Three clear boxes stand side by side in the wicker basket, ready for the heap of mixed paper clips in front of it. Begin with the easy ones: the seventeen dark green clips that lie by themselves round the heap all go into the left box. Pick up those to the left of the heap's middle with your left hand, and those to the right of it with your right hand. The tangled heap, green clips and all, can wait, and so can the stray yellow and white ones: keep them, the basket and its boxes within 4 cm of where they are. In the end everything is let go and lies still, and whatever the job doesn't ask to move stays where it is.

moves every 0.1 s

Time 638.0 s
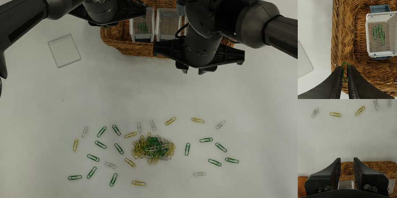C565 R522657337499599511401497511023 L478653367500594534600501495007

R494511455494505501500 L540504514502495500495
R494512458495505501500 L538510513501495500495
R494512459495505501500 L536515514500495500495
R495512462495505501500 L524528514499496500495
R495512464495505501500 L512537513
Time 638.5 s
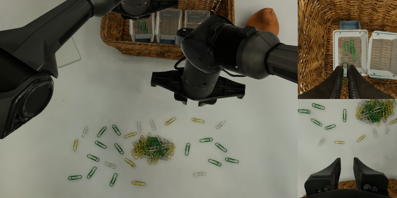C565 R521660322500600505401499516023 L492657373500594535600500501007

R496512467495504501500 L504542513
R496512470495504501500 L501543514
R496511473496504501500 L501535514
R496511474496504501500 L500528514
R497511477497503501500 L500516510
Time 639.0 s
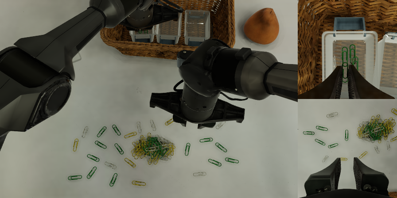C565 R521664311501600500402501519023 L492671377499594533600501501007

R497512479497503501500 L501506506
R497513482497503501500 L501491499502500500514
R497513484497503500500 L501478494502500500511
R498514487498502500500 L501467490502500500507
R498516488 L502460486
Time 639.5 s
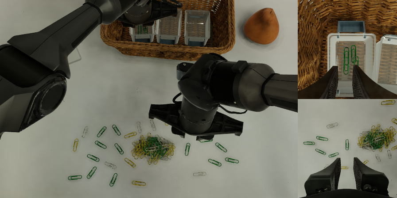C565 R520666307500600499402500521023 L492665376500594534600500502017

R499517490 L500463479500504502500
R500518491 L498469474498507504500
R500517492 L493481467496513506500
R500517493 L489492461495517507500
R500513493 L487499458495520507507
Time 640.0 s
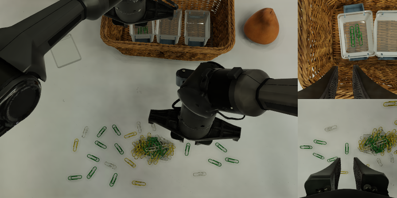C565 R520670306500600499402500521023 L488654365498595530599506489018

R500511493 L489502459495521506507
R501509493 L491503460496521505500
R501509493 L491503460496521505500
R501508493 L491505460496521505500
R501508493 L490505460496522504500
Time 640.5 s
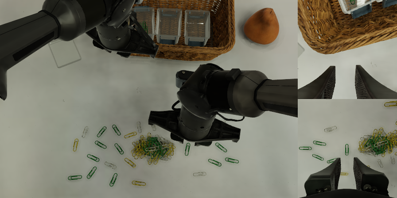C565 R520671306500600499402500521023 L481655348497597523591512461023

R501506494 L489506460496522504500
R500504497 L489507460496522503500
R499502499 L489507460496522503500
L490508459496521503500
L490508459496521503500
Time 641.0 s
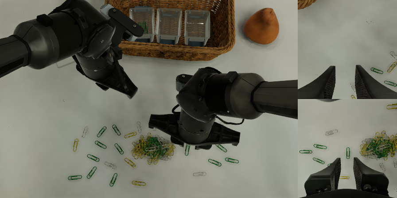C565 R520673304500600497402501522023 L475656332498599516576512436023

L489509460496522503500
L488509460496522502500
L488510460496522502500
L488510459495522501500
L488511459495522501500
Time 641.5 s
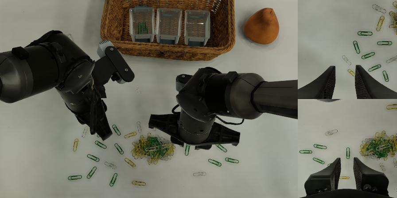C565 R520673304500600497402501522023 L468659316499600510553509416023

L488511459495522501500
L488512459496521501500
L488513460496521501500
L488514461496521500500
L492510473497515500500
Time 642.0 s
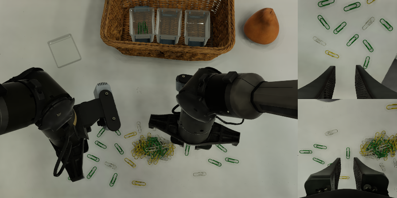C565 R520673304500600497402501522023 L462663300499600503527503404023

L494511477497513500500
L495512479498511500500
L494513478498511500500
L495511482498510499500
L497512488499506499500
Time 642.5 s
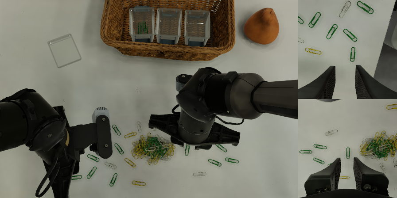C565 R520673304500600497402501522023 L460666293499600500515500401023

L498512492499504499500
L499513494
L499513494
L498514493
L497515493
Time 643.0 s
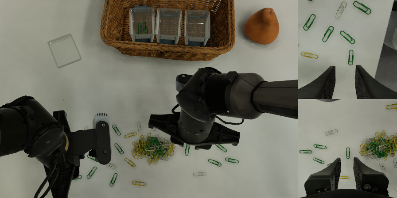C565 R520673304500600497402501522023 L460670292501600501512500401023

L497515493
L497511493
L498508494
L498507494
L498506494
L498506494
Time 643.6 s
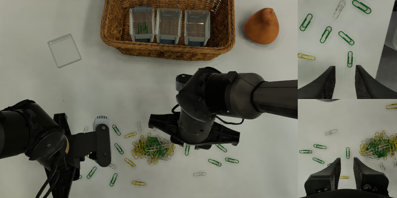C565 R520673305500600497402501522023 L460671292501600501511500401023

L498506494
L498505496
L499503498
hold
hold
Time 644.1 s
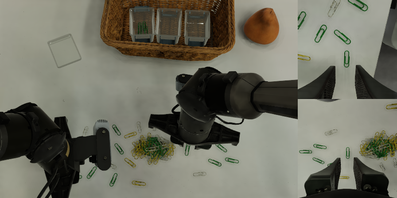C565 R520673305500600497402501522023 L460673291500600499511499401023

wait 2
R500509500 L500510499
R499519500500500501500 L500519499
R499523500 L500522499
R501523499 L501521501
R503518498 L501515502
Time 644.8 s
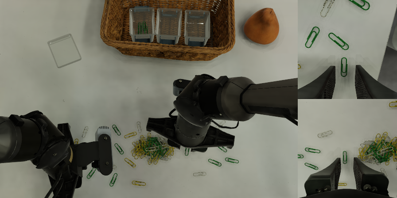C565 R519679305499600498402500522023 L460680290500600498511498401023

R504514498 L501511502
R504509498 L500507501
R504507498 L499505501
R505504498500501499478 L499502501500500501477
R505502498500501499478 L499500501500500501477
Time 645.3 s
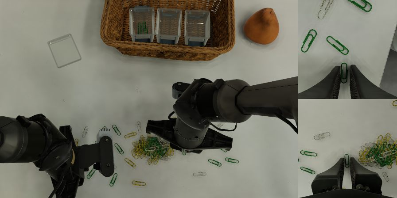C565 R518682305499600498403499522008 L460682290500600498512498401009

R505501498499501499491 L499500502501500501490
R505500497499500499495 L499496502501500501495
R505492498500500499495 L500488502501500500495
R504484500500500499495 L500481503500501500495
R503478502 L502475506
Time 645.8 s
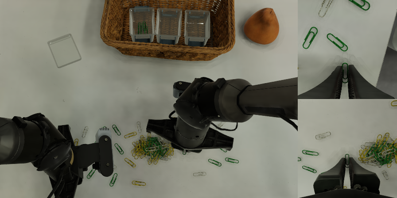C565 R519680305499600498403499523006 L460680290500600498512499401006

R501473505 L503472509
R501480506 L503479509
R502487504 L502486507
R503494501 L501492505
R503495501 L502494505
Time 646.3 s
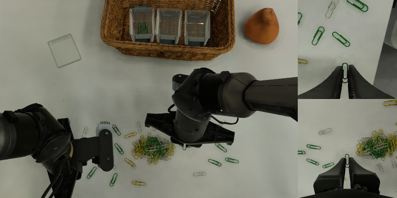C565 R518675306499600498403500523006 L460675291499600498510498401006

R502495501 L502494505
R502495501 L502494505
R502496501 L502495504
R501498501 L501497502
hold
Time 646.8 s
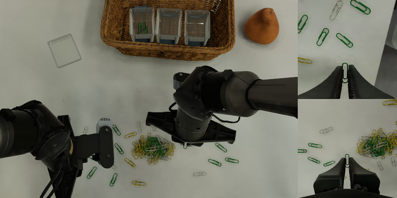C565 R518674306499600498403500523006 L461673292500600499511499401006

hold
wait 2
R497493510502499501495
R494486521504498501495
R491480531506496502495
R490478536508495501495
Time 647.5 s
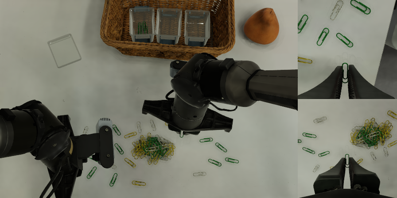C565 R516669313497600502402497521006 L461673292500600499511499401007

R491479536508495500495
R491480536508495500495
R491482537508495500495
R492485536507495499495
R491487537507495499495
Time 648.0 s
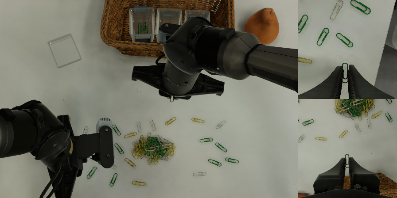C565 R511660328494599513401492515006 L461673292500600499511499401007

R491488538507494498495
R491489537507494498495
R491491538507495498495
R490493540507495498495
R490494539507495499495
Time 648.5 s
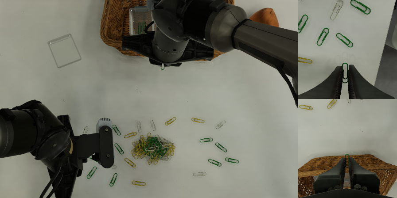C565 R506654342493597521401491509006 L461673292500600499511499401007

R490497540508495499495
R489498542508495498495
R489500541508495498495
R489502541507495498495
R489504542506495498495
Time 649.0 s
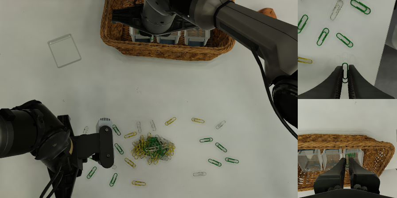C565 R500652361490594532401489501006 L461673292500600499511499401007

R490505541505496497495
R491515538503496497495
R492524535501496497495
R494528529500496497495
R495536522500498498495
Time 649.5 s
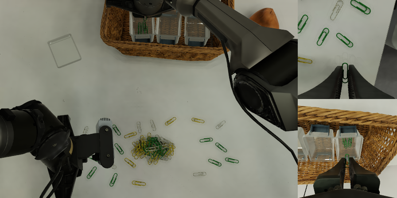C565 R497658376491593535400492496006 L461673292500600499511499401007

R495541518
R495538515
R495532513
R495525511
R496514507 L500495512502494500495
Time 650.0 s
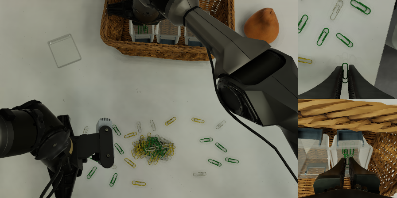C565 R496671380492594534400493496006 L461673292500600499511499401007

R497506503 L499491524504489500495
R499491496500499500514 L499487535505484500495
R500479492500499501511 L497486540506483500495
R502468487500499501507 L496486541505482501495
R503460485 L495487540505482501495
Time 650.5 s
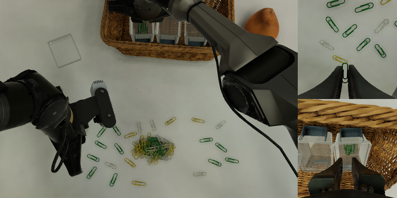C565 R497665379492594534400493496016 L462667307502600508533506406007

R508463483500495498500 L495489540504481501495
R512469481499490495500 L495490539504481500495
R521481481498483493500 L495491540504481500495
R529490483497480491500 L495492540504481500495
R535496486497478491507 L496492540504482499495
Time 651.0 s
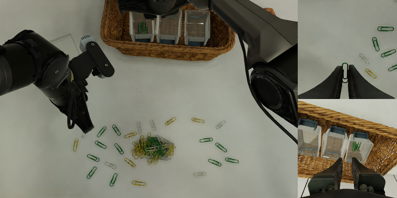C565 R505653371493596529403500478018 L461661324502599516557512418007

R537498490498478492507 L497493540504482499495
R536499488498477492500 L498493541504482499495
R534500486498477493500 L499494541505481498495
R532501482498476493500 L501494541505481498495
R530502480498476494500 L502495541505481497495
